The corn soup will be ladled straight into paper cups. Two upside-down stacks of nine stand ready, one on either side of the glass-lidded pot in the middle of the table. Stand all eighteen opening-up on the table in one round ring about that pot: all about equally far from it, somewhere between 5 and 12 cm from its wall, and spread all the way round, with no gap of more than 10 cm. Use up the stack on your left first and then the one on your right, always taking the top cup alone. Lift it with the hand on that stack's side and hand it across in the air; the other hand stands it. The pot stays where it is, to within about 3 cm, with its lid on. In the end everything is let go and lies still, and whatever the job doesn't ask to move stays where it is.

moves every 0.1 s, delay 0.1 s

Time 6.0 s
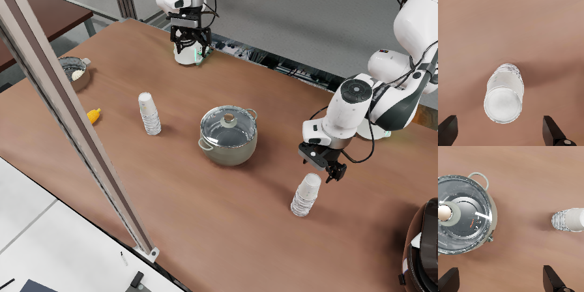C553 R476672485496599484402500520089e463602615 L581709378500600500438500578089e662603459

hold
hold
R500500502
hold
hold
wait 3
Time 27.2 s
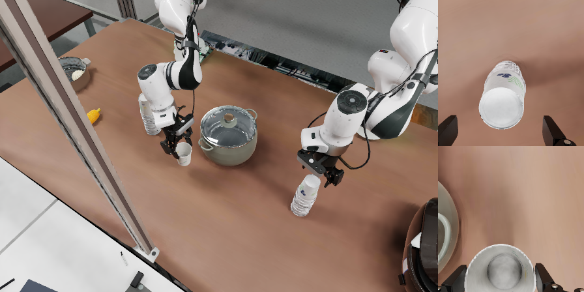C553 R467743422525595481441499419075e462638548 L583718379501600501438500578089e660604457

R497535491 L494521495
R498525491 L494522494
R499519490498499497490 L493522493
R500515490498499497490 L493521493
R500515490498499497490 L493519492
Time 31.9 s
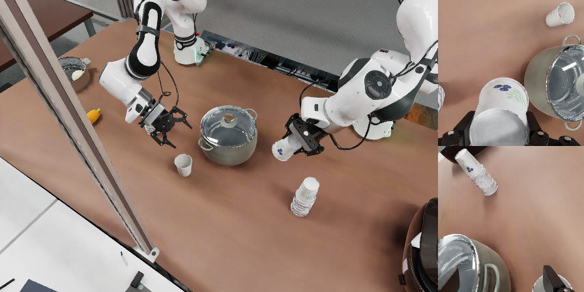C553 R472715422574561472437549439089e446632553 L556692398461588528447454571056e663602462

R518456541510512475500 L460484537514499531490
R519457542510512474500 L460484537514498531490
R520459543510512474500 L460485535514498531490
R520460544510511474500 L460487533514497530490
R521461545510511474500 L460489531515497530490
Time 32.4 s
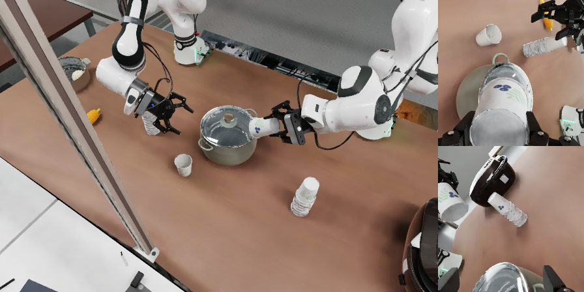C553 R477701428586535463450572452089e443625560 L539685414433560545470424557056e662603462

R521462545510511474500 L459491530515497530490
R522463545510511475500 L458492528516497530490
R522465545510510476500 L457493527516497529490
R524466545510508479500 L457495525514496527490
R525467545509507481500 L457496524512496525490
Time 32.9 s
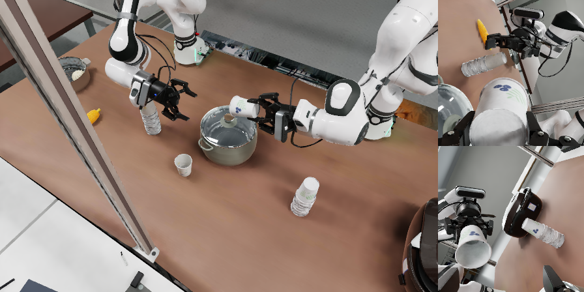C553 R483688435587509452470588462089e443618568 L523680428419521555501407537056e657605458

R526470542508505486500 L459497521509496519490
R527472539507504489500 L461497518507496514490
R525479533507502493500 L467496510503495510490
R522485527506501496500 L472496504501495507490
R515493523506500498500 L481497496500495505490
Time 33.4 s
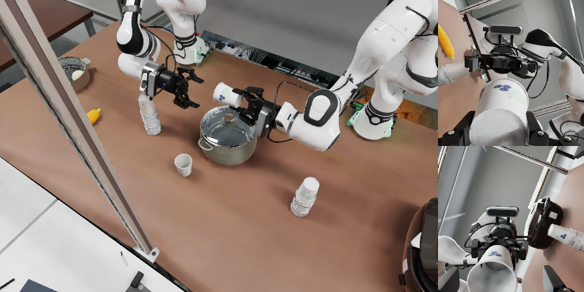C553 R490678441586498448481592466089e446613575 L511679439418503557516405527056e650608454

R510498520505500500500 L488499491499494503490
R507501519505500500500 L492501487499494503490
R507501518505500500500 L494502487499494502490
R507501518505500500500 L494503488499494502490
R507501518505500500500 L494503488499494502490
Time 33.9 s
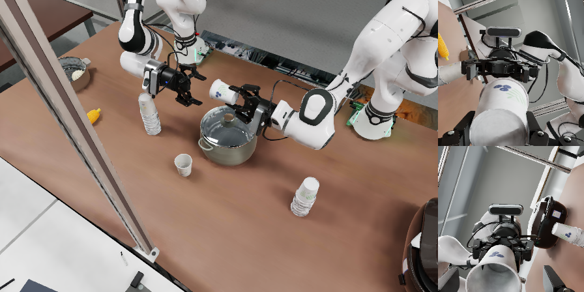C553 R491678442586498448482593467089e447612577 L509678439417501556517405527056e648609453

R506501517504501500500 L495503490499495502490
R505500514503501501500 L497503494499496501490
R504500510 L499502497
R502500505
hold
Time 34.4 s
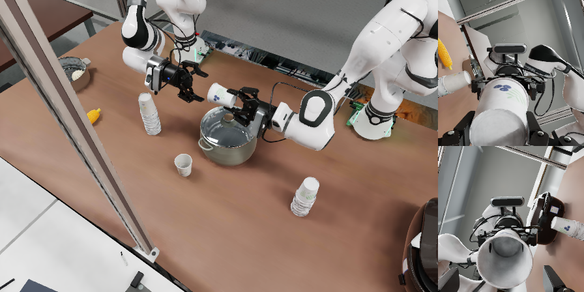C553 R493678447585500448481594470089e448610581 L507679437415501552517406529056e648609453

R499501497 L502499500
R499502496 L502499500
R499502496 L502499500
R499502496 L502499500
R499502496 L502499501
R499502496 L502499501
R499502496 L502499501
R500502496 L502499501
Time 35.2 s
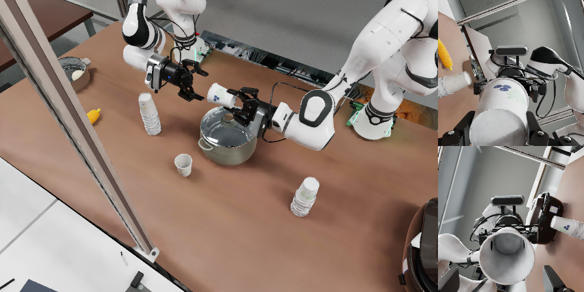C553 R493678447585501447481594471089e448609582 L507679437415500552517406529056e648609453

R500500496 L502499501
R501499497 L502499501
R501498497 L502499501
R501498498 L502499501
L502499501
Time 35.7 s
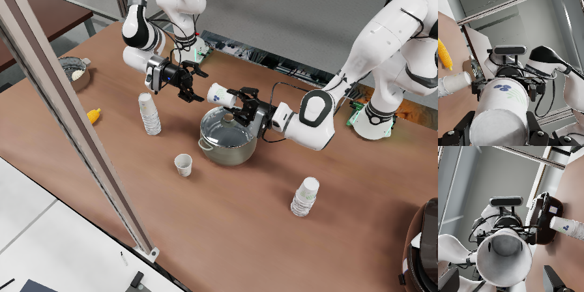C553 R493678446585500447482594471089e448610581 L507679437415501552517406529056e648609453

L502499501
hold
hold
hold
hold
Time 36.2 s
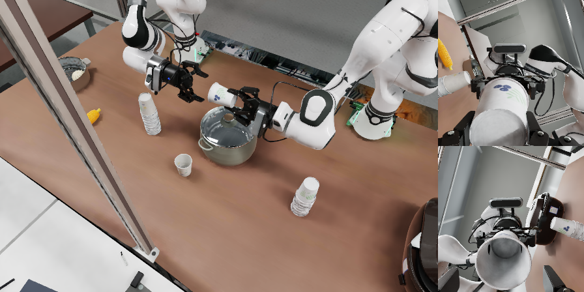C553 R493678446585500447482594471089e448610581 L508679437415501552517406529056e648609453

R505501498
R509501494
R514501491
R516501488
R516502486
R516503486
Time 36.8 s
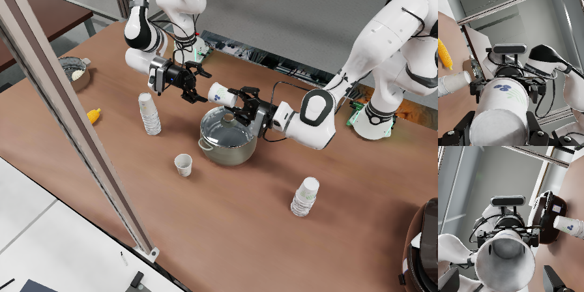C553 R497678444586499449483594470089e449611579 L508679437415501552517406529056e648608453

R514503487
R512502488
R507502490
R504501492
R501501494
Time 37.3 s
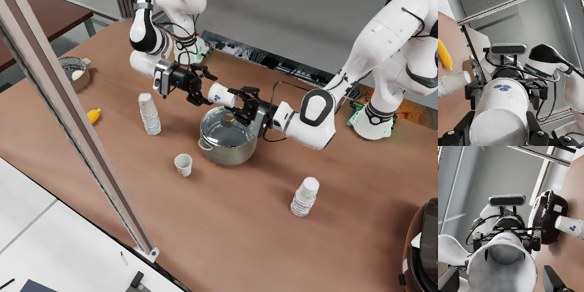C553 R501678441586499449483594470089e449612577 L508679437415501552517406529056e648608453

R500501495
R500501496
R500502496
R501501497
hold
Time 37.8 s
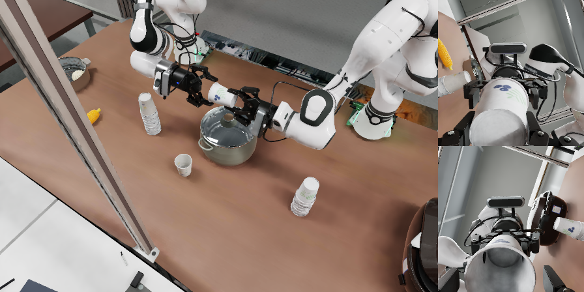C553 R502678440585500448482594470089e449612577 L508679437415501552517406529056e648608453

hold
R498500500
R497500500
R498500500
R499500501
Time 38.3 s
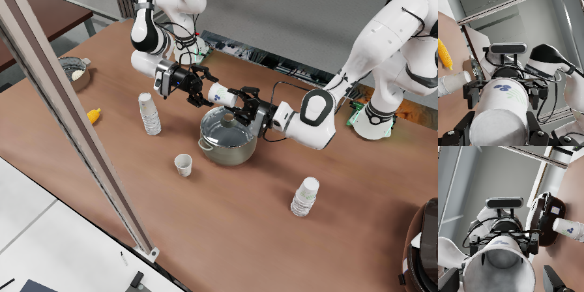C553 R501678440585500447481594470089e449612577 L508679437415501552517406529056e648608453

hold
hold
hold
R500500501500499500460
R500500501500499500460
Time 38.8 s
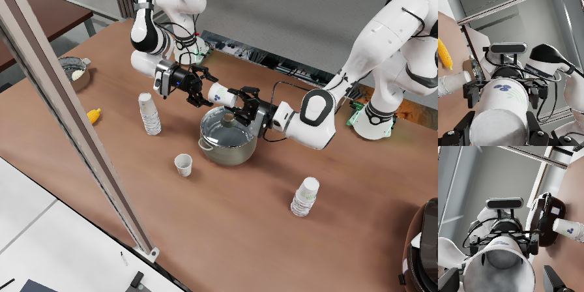C553 R501678440585500448481594470088e449612577 L508679437415501552517406529056e648608453

R500500501500499500460
R500500501500499500460
R500500501500499500460
R500500501500499500460
L499499501500501500534
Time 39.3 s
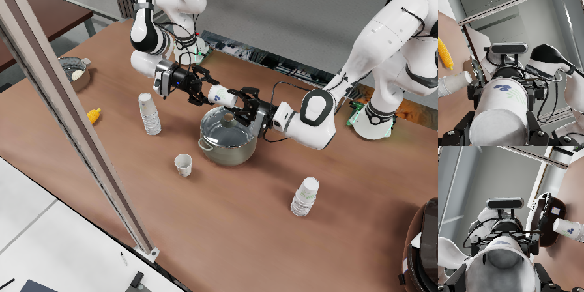C553 R501678440585500448482594470072e449612577 L508679437414501552517406529056e648608453

L499499501500501500534
R493500505 L507499496500501500534
R486500509 L515500491500501500524
R471508512502499505490 L533503478499501498511
R458516514504498510490 L550507468497501495500
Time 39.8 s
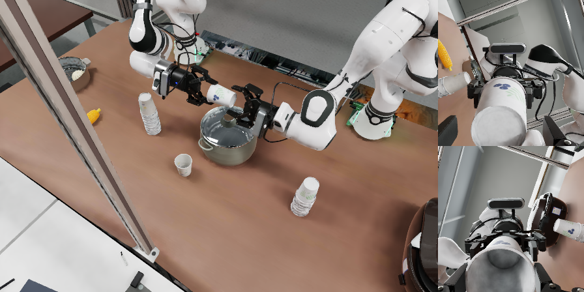C553 R498678440585500448481593470072e448612577 L509678434414500551518406529089e650608453

R456521512507497517490 L561512463492501486500
R459521509510496523490 L566513463488501479500
R466518503512495527490 L562511467485501474500
R470516498512496529490 L557512470483500471500
R473515495511497530490 L554514472482500470500
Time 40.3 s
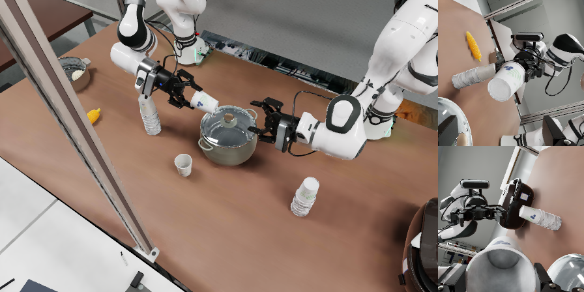C553 R483690443585529456458588477072e446612577 L529684418418525551498409541089e657605455

R474518495511497530490 L552517471481499470500
R474521494511497530490 L551519469481499471500
R475522492511497530490 L550520466482499471500
R475525489510497530490 L549521464482499471500
R476527487510497529490 L548520461482499471500
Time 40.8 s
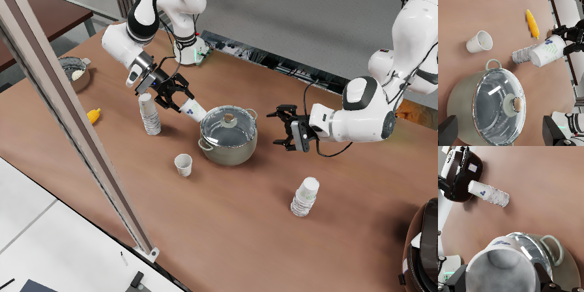C553 R472698444569566469428568484072e447613575 L547691408435563542467427560089e664602462

R477529485510497529490 L546520460481499472500
R477530484510497529490 L545520459481499472500
R478530483509497530490 L544521459481499472500
R480529483509497530490 L543521460481500472500
R482529485509497529490 L541523460481500472500
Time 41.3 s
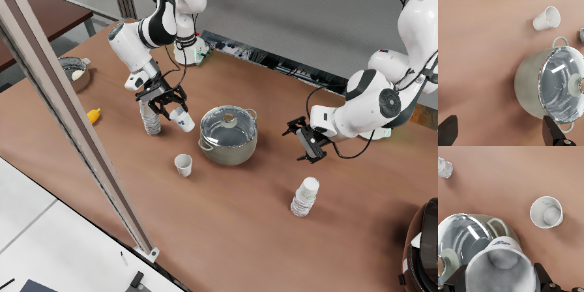C553 R463711442540590485409538485072e450617568 L564700395463590525446458573089e665602463

R484528486509496529490 L539525460481500472500
R486527488508496527490 L535529460483499475500
R487526488508497525490 L532533461484499477500
R490525489506498520490 L526536464488500482500
R491525490504499516490 L521537468490500486500
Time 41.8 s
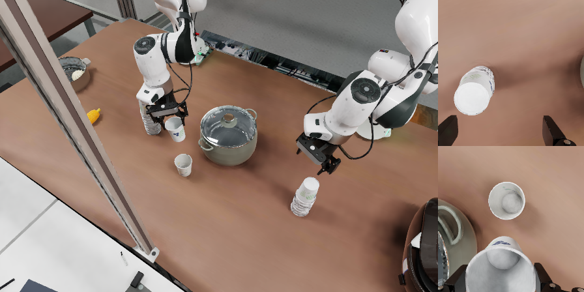C553 R457726440508600498402507481072e455625559 L579711383494600505438492578089e662603460

R493520491502500511490 L514533475493500491500
R495515493501501508490 L509528481495500495500
R497504493500501505490 L506517487496500497500
R498496493498501504490 L506509490496500497500
R499491493498501503490 L506503491496500497500
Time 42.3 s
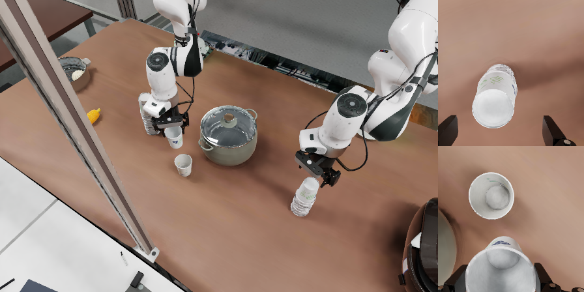C553 R456733440502600502402502480072e457629554 L580719380498600503437496578089e659604456

R500490494498501503490 L505501492496500498500
R500490494498501503490 L505501492496501498500
R500491495498501503490 L505501492496501498500
R501493496498501503490 L504501494497500498500
R501495498 L503501497
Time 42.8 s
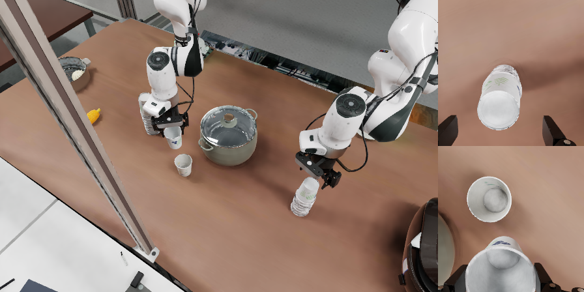C553 R456731438500600500402500481072e458630554 L581720378500600500437500578089e659604456

R500497500
hold
R498499501
hold
hold
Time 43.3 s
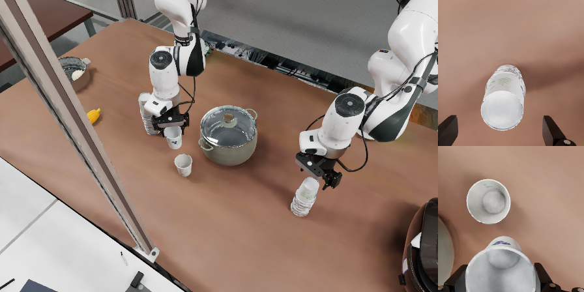C553 R455731438499600500402498481072e459630554 L582720378501600500437501578089e659604456

hold
hold
R501500502
R501500502
R501500502
R501500502
R501501502
R501501502
R501501502
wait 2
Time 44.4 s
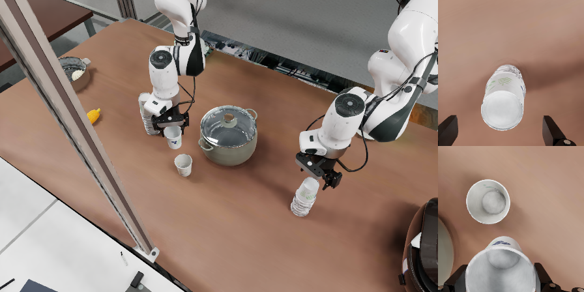C553 R456731438499600499402499481072e459629554 L582720378501600500437501578089e659604456

hold
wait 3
R499508500 L500502500
R499516500 L500504500
R499530500 L500509500
R499541499 L500513500
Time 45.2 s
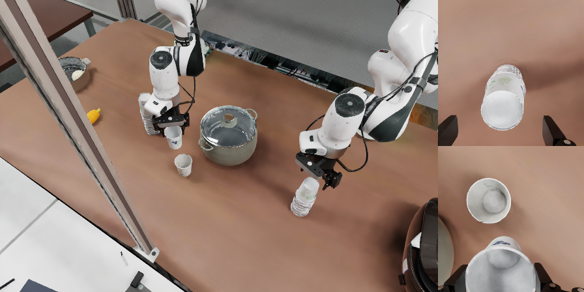C553 R456734439499600499402499481072e459630554 L582720378501600500437501578089e659605456

R499547497 L499517499
R499548495 L499520498
R499542494 L499521498
R499535494 L499521498
R499526494 L499520498
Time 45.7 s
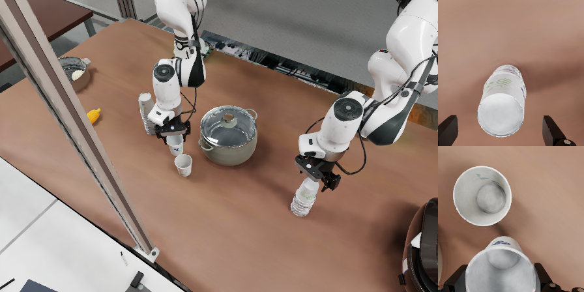C553 R456748440499600499402499481072e459633552 L582725378500600500437500578089e658605455

R499520494 L499519498
R499517494 L499517498
R499516494 L499515498
R499517494 L499513498
R499518494 L499511498
